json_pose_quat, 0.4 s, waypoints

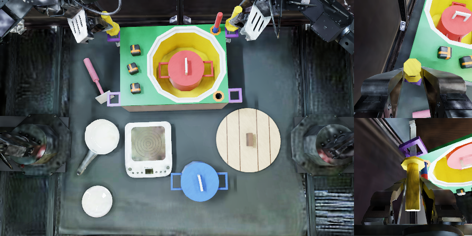R 350 -154 203, 27 54 -79, -88 47 1, 20. L 338 203 202, 17 -58 -79, -96 -28 1, 19. Camera -1 0 851, 11 1 -99, 0 -100 -1
{"right": {"position": [0.350, -0.154, 0.203], "rotation": [0.272, -0.487, 0.812, 0.172], "gripper": 0.020}, "left": {"position": [0.338, 0.203, 0.202], "rotation": [0.195, 0.759, -0.567, 0.255], "gripper": 0.019}}

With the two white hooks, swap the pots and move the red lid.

{"right": {"position": [0.350, -0.154, 0.225], "rotation": [0.291, -0.435, 0.839, 0.149], "gripper": 0.000}, "left": {"position": [0.338, 0.203, 0.222], "rotation": [0.172, 0.794, -0.516, 0.272], "gripper": 0.000}}
